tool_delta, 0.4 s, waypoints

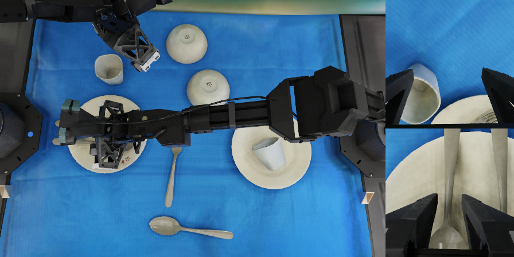R -228 642 121, -65 76 0, 1 1 100, 22. L -126 566 319, 8 99 12, 74 2 -67, 66. Camera 678, 2 97 24, 100 -2 0

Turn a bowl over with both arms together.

R507501469501501498501 L542540513505507478501
